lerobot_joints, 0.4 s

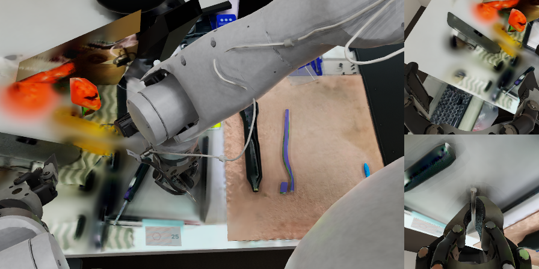R joints 6 -102 -55 -58 78 36 31, 409 13 11, -1 0 -100, 6 -100 0, 5. L joints 89 -85 -94 -126 79 -8 -63, 459 251 222, 81 -11 -57, -14 -99 -1, 121. Camera 74 194 842, 41 -28 -87, -57 -82 0
{"right_j1.pos": 6.3, "right_j2.pos": -101.7, "right_j3.pos": -55.4, "right_j4.pos": -57.9, "right_j5.pos": 77.9, "right_j6.pos": 35.9, "right_j7.pos": 30.6, "right_grip.pos": 4, "left_j1.pos": 89.3, "left_j2.pos": -84.9, "left_j3.pos": -94.1, "left_j4.pos": -126.4, "left_j5.pos": 78.7, "left_j6.pos": -7.6, "left_j7.pos": -62.9, "left_grip.pos": 100}

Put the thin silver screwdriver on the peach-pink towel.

{"right_j1.pos": 15.1, "right_j2.pos": -99.2, "right_j3.pos": -52.5, "right_j4.pos": -66.5, "right_j5.pos": 79.9, "right_j6.pos": 38.5, "right_j7.pos": 31.0, "right_grip.pos": 0, "left_j1.pos": 89.3, "left_j2.pos": -84.9, "left_j3.pos": -94.1, "left_j4.pos": -126.4, "left_j5.pos": 78.7, "left_j6.pos": -7.6, "left_j7.pos": -62.9, "left_grip.pos": 100}
